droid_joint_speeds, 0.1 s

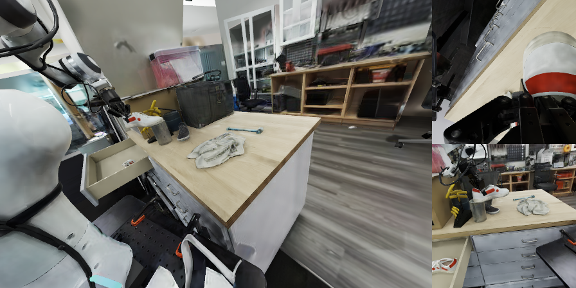R joints 58 33 -9 -80 -10 95 125, 449 -439 242, -39 2 -92, 24 -96 -12, 5. Camera -361 -53 379, 52 -72 -47, -85 -47 -22

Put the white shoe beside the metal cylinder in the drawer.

[0.05, -0.23, 0.11, -0.32, -0.17, 0.27, -0.45, 1.00]
